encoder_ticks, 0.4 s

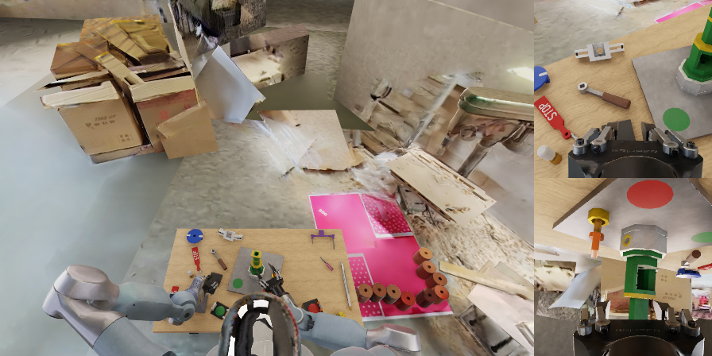R joints -33 44 -51 109 -140 -5 -40, 470 -17 481, 86 43 -27, -47 88 -8, 60. L joints 135 35 -53 -121 -90 -10 -36, 435 205 452, 63 -23 -74, -45 -88 -11, 32. Camera -59 1 1676, 68 -3 -74, -1 -100 2
1677,2552,1467,3287,457,1987,1595,60,3586,2444,1441,675,1021,1930,1641,32

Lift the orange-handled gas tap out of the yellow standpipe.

1643,2459,1454,3341,439,1933,1604,61,3557,2489,1456,681,1059,1982,1662,30
